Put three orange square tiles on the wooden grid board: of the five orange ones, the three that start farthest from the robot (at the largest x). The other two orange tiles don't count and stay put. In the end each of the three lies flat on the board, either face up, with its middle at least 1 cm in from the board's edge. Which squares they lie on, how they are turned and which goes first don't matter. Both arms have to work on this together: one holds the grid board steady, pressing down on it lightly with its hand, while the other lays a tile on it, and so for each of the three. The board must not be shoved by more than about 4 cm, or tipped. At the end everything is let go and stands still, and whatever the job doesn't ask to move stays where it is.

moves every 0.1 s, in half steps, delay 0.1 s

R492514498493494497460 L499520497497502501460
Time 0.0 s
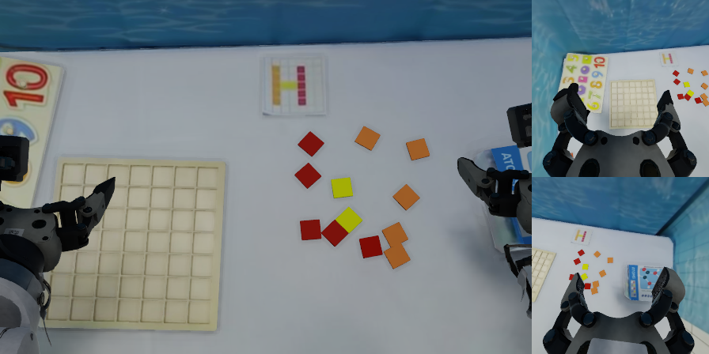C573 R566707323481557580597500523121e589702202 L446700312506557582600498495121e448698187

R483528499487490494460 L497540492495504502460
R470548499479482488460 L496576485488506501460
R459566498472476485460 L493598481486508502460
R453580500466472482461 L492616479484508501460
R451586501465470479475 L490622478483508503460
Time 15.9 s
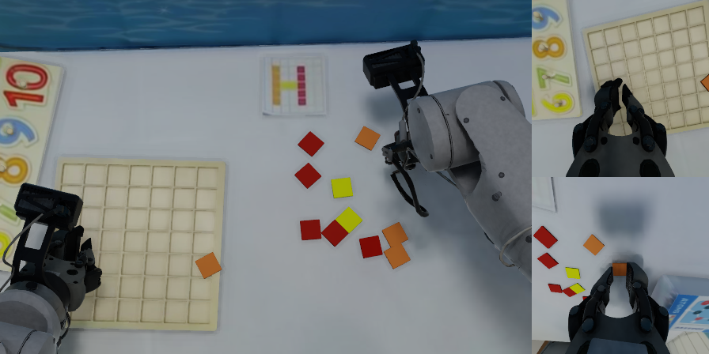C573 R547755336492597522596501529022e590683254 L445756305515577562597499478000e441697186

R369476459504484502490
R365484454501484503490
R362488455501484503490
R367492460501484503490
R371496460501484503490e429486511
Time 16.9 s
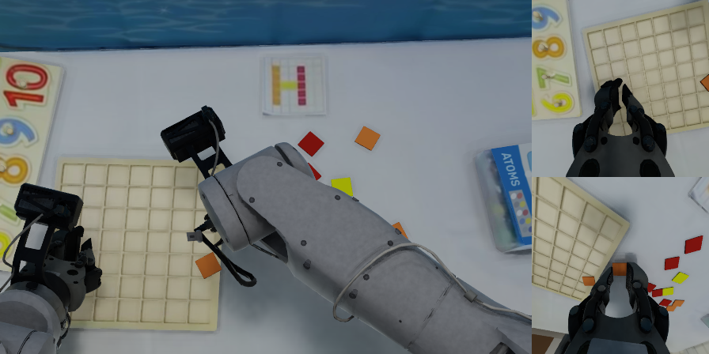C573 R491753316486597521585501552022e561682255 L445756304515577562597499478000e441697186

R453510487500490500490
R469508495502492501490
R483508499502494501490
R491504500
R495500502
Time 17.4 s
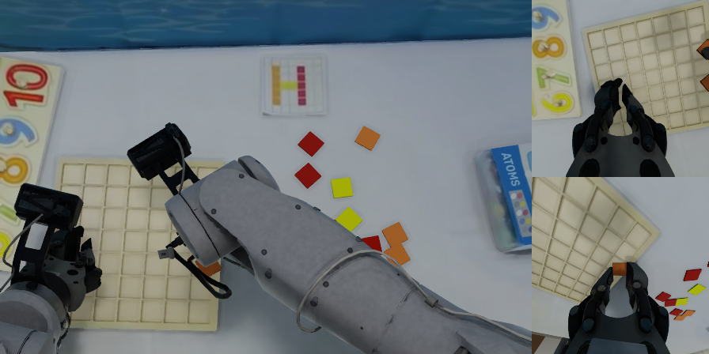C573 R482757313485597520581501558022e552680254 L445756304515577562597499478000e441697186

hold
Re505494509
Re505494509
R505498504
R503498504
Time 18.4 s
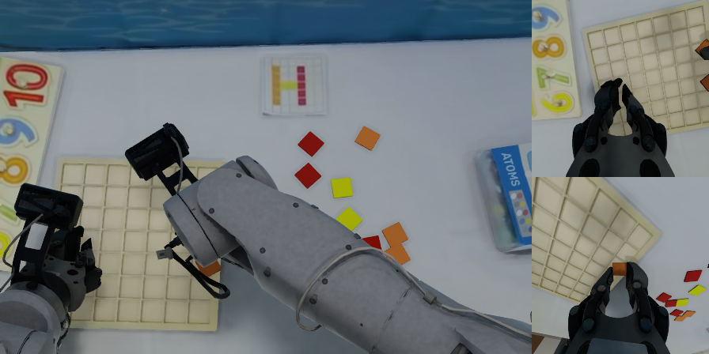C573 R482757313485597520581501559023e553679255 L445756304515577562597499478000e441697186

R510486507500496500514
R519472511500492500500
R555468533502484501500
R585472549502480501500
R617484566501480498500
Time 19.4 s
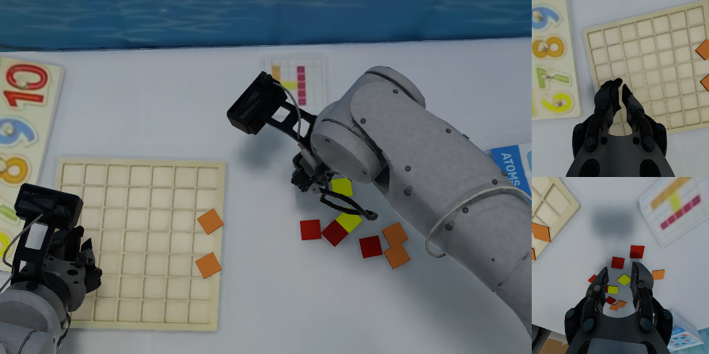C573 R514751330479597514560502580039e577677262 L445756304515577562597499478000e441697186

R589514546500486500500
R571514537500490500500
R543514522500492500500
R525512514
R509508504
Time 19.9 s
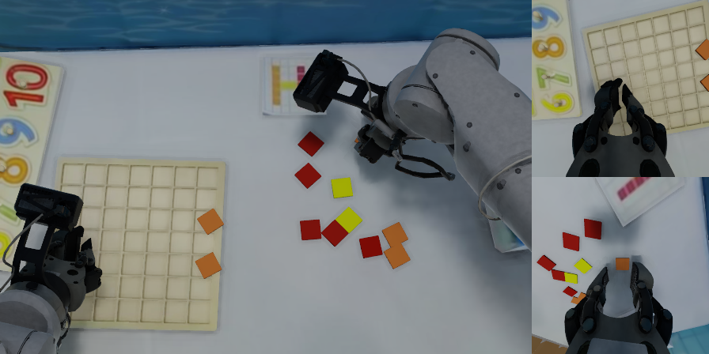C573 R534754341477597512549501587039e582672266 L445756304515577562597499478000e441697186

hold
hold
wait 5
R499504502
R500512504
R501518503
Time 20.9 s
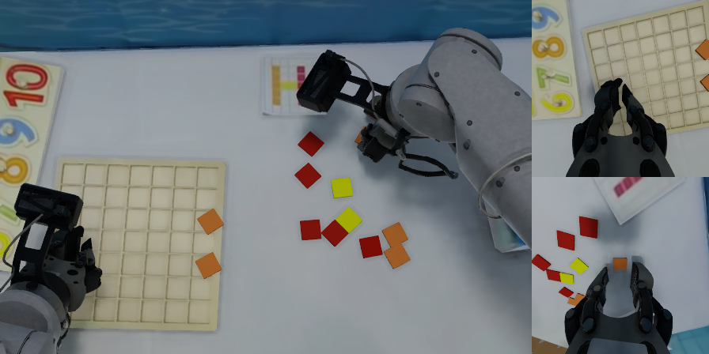C573 R534756342477597512549501587039e581672266 L445756304515577562597499478000e441697186

R500518500
R501512498
R501506498
R502506496
R502506496
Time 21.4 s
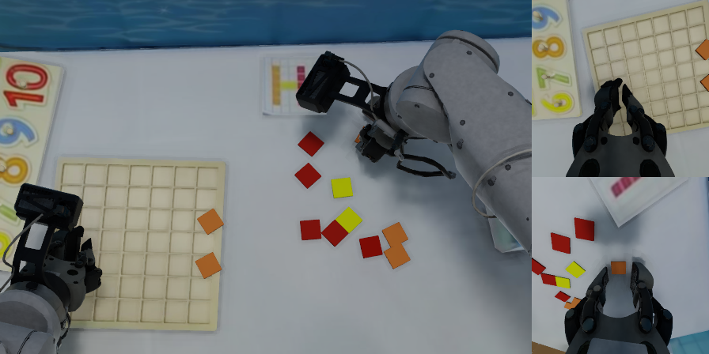C573 R534758342477597512549501587039e579671266 L445756304515577562597499478000e441697186

R502504496499500497473
R502504496499500497473
R504504497500500500481
R505504498500500500491
R505504498498500499491
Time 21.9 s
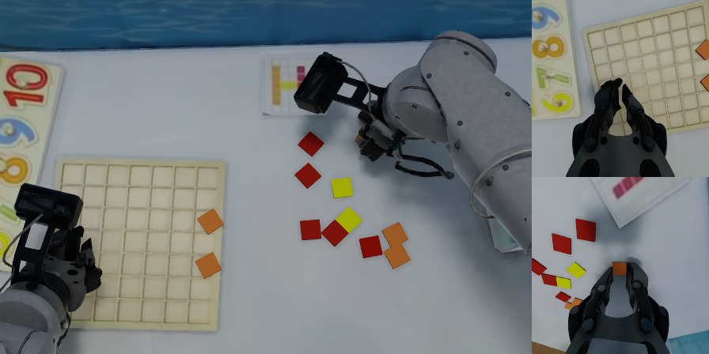C573 R533758342477597512548501588022e579671266 L445756304515577562597499478000e441697186

R505502498498500499491
R504502497
R504502497
R504502497
hold
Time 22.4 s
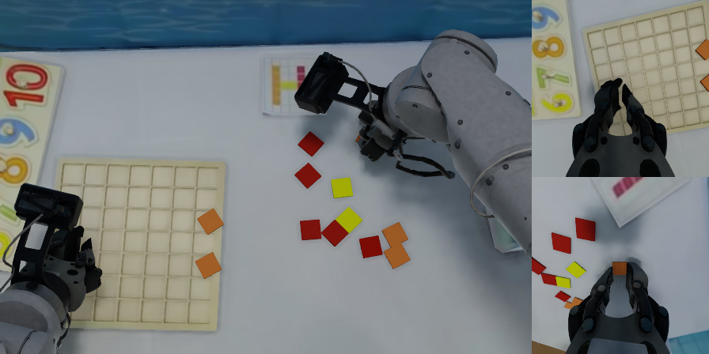C573 R534758342477597511548501588022e578671266 L445756304515577562597499478000e441697186

R500500500
hold
R500498500
R500496500
hold
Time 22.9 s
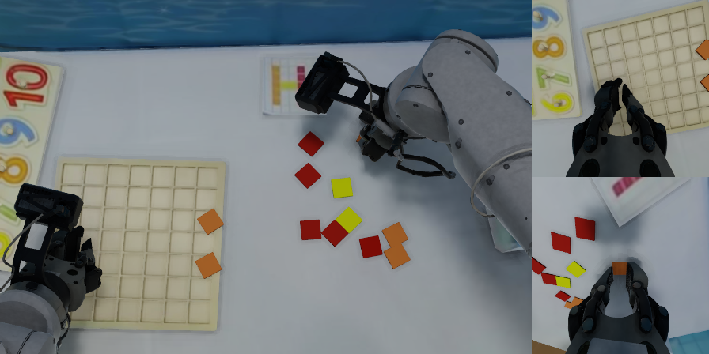C573 R534758342477597511548501588022e579671266 L445756304515577562597499478000e441697186

hold
R497496501
R497496501
R497498501
R497498501
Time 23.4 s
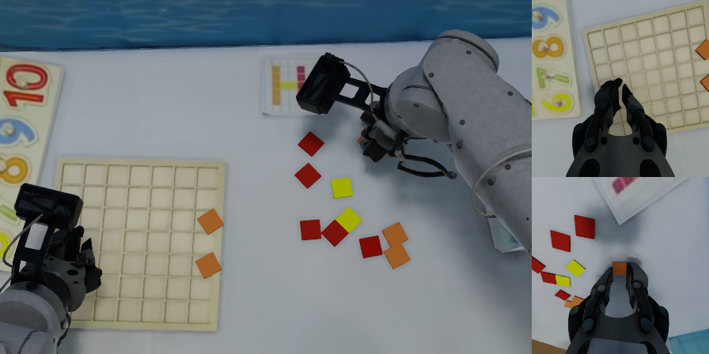C573 R534758342478597511548501588022e579671266 L445756304515577562597499478000e441697186

hold
R489486495502504501490
R481474489500508500490
R452468471499512502490
R430468456502518501490
R403476437501520503490
R392484430499524502490
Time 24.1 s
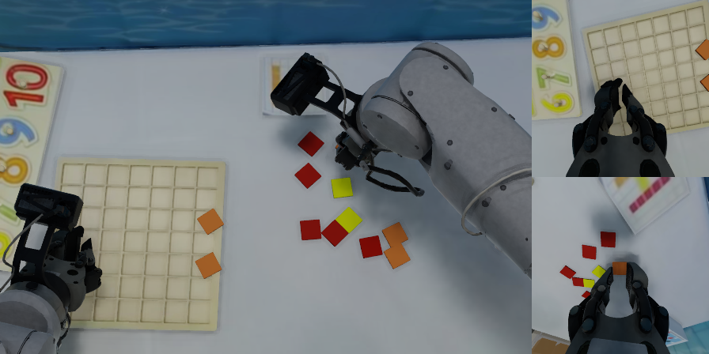C573 R524751336480597515560500580022e581675263 L445756304515577562597499478000e441697186

R381490424499526502490
R374492421501526503490
R376498420499526502490
R380500422499528502490
R386502427499528502490
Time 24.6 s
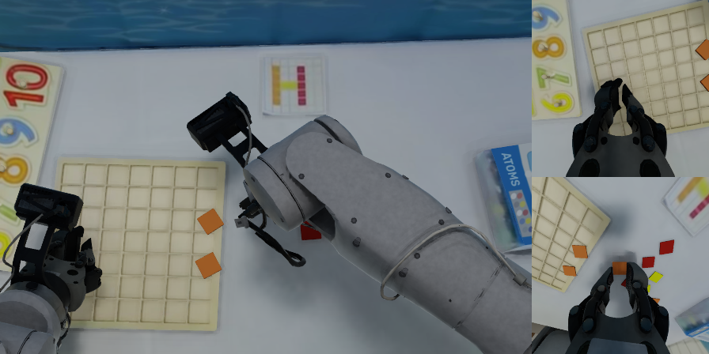C573 R498749319484597520580501560022e569681258 L445756304515577562597499478000e441697186

R393508430499526502490
R407510439500526500490
R416510443500526500490
R429512454499524502490
R440514459497522501490
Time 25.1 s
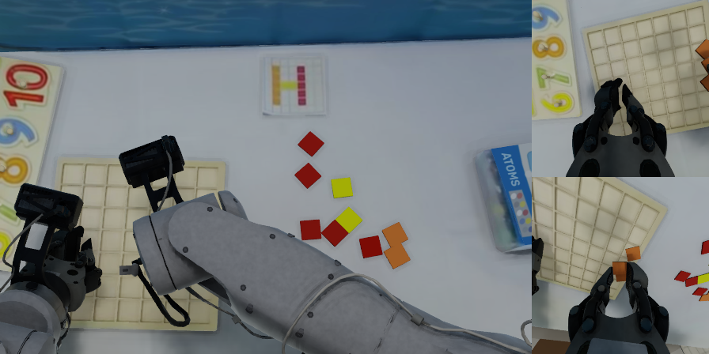C573 R476751305489597524593501537022e550681251 L445756304515577562597499478000e441697186

R457516469498518499490
R464514474500516500490
R476512485500514500490
R485512489500510500490
R494506495500506500490
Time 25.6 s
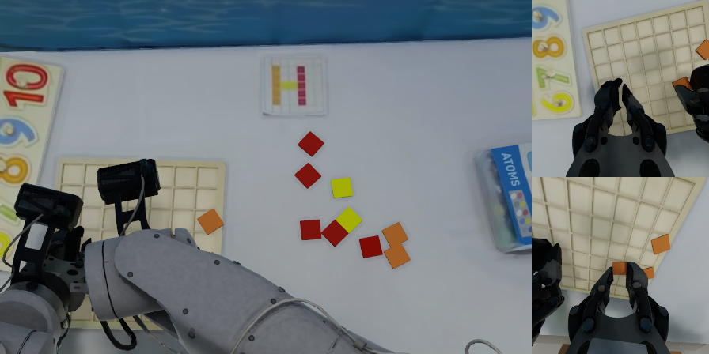C573 R468755300493597525597501523022e539678246 L445756304515577562597499478000e441697186

R496504494497504501490
R496500498499502502514
R498500499500502500513
R498500499500500500509
hold
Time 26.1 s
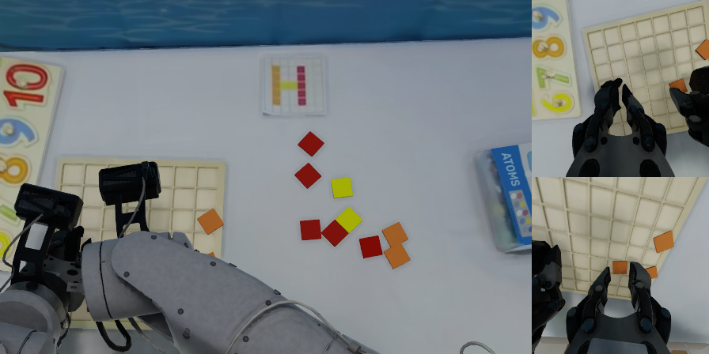C573 R468756299494597525598501519032e537678245 L445756304515577562597499478000e441697186

hold
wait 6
R502482501504500500500 L498482499
R504466502506500501500 L496464498
R517446506513500501527 L486434496502500501540
R534434512514500502527 L477414492502500501540
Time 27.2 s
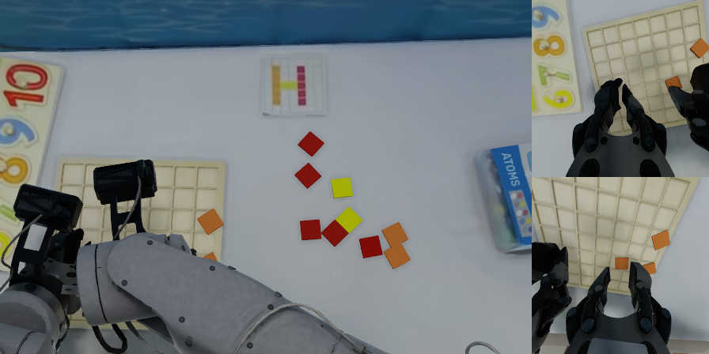C573 R468750299493596528598502519037e540679246 L445753303516578561597498478004e441697185

R547436518514498502518 L470410484504500502540
R554444516512500503500 L466416478505500503533
R550462512508502502500 L469438477504500502520
R540478510 L475456484504500502509
R522492504 L485476495
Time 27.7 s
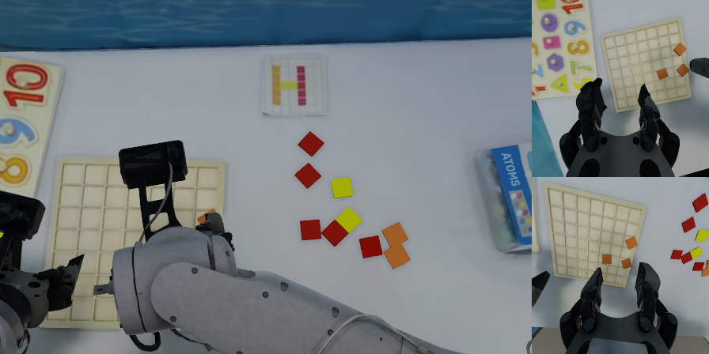C573 R478736302491592537598501520059e553686248 L439736297516578561597498478058e438695180

R509498504e503510488 L493486501
R504500502e498508486 L496492505
R499504493 L496492505
R500504496 L495492506
L495492506
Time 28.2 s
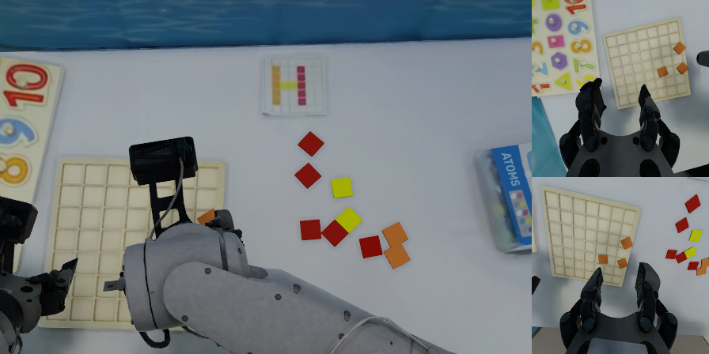C573 R480736303492592537598501519059e554687247 L438735296515578561597498478059e438695179

L497492505
L500494504
L500496504
hold
hold
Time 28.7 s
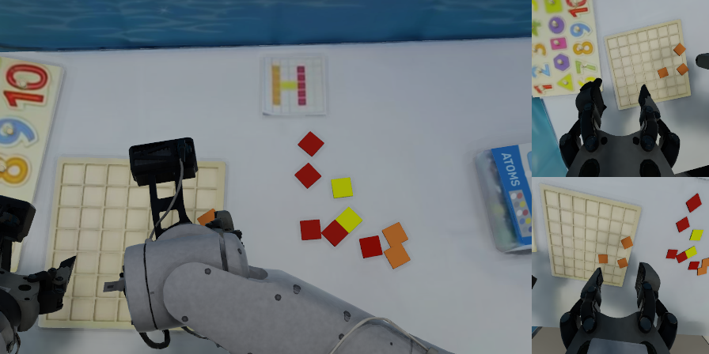C573 R480736303492592537598501519059e554687247 L438734296515577562597499478059e438695179

hold
hold
hold
hold
hold
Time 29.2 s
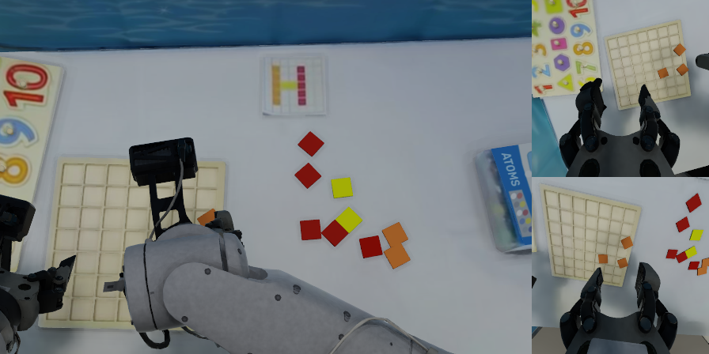C573 R480736303492592537598501519059e554687247 L438734296515577562597499478059e438695179

hold
hold
hold
hold
hold
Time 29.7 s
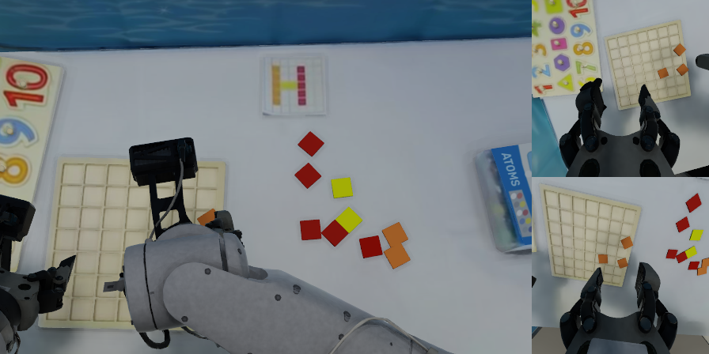C573 R480736303492592537598501519059e554687247 L438734296515577562597499478059e438695179

hold
hold
hold
hold
hold
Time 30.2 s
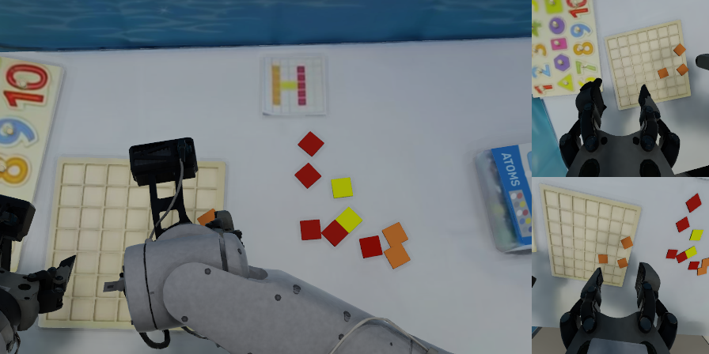C573 R480736303492592537598501519059e554687247 L438734296515577562597499478059e438695179

done
